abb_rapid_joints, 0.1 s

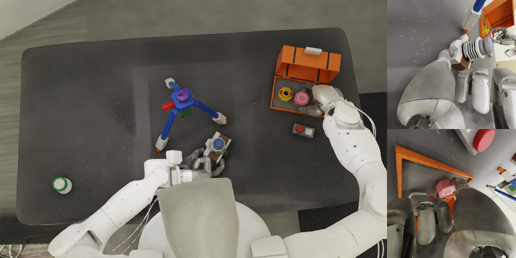R joints 60 -65 6 70 -80 -1 -2, 518 -396 25, 14 36 -92, -90 43 3, 44, tips -52 -71 198, -49 -124 197, -23 -77 97, -4 -81 91, 15 -88 82. L joints 25 -32 30 96 110 -37 3, 360 -60 28, 76 -57 -31, -59 -81 2, 59, tips -51 64 200, -50 137 199, -21 75 100, -1 76 94, 18 83 84. Camera 75 26 1538, 24 -2 -97, -10 -100 0
T_ROB_R: MoveAbsJ [59.7,-64.8,6.1,69.6,-79.8,-1.2,-1.9], vmax, fine, tool0;
T_ROB_R: g_MoveTo 44.5;
T_ROB_R: Set_thumb [-51.6,-70.8,197.8];
T_ROB_R: Set_index [-48.7,-124.3,197.1];
T_ROB_R: Set_middle [-23.1,-77.5,96.9];
T_ROB_R: Set_ring [-3.6,-80.6,90.8];
T_ROB_R: Set_little [15.4,-87.6,81.9];
T_ROB_L: MoveAbsJ [25.3,-32.3,30.3,96.3,109.8,-37.3,2.7], vmax, fine, tool0;
T_ROB_L: g_MoveTo 59.5;
T_ROB_L: Set_thumb [-51.0,64.4,200.0];
T_ROB_L: Set_index [-50.2,137.1,199.5];
T_ROB_L: Set_middle [-20.5,75.3,100.5];
T_ROB_L: Set_ring [-1.0,76.0,94.4];
T_ROB_L: Set_little [18.2,82.8,84.4];

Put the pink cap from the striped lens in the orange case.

T_ROB_R: MoveAbsJ [59.4,-64.3,5.9,68.9,-79.9,-1.6,-1.5], vmax, fine, tool0;
T_ROB_R: g_MoveTo 31.2;
T_ROB_R: Set_thumb [-52.0,-70.0,197.9];
T_ROB_R: Set_index [-48.5,-123.8,197.0];
T_ROB_L: g_MoveTo 43.1;
T_ROB_L: Set_thumb [-51.1,64.1,200.0];
T_ROB_L: Set_index [-50.0,136.5,199.5];
T_ROB_L: Set_middle [-20.6,75.3,100.4];
T_ROB_L: Set_ring [-1.0,76.1,94.3];
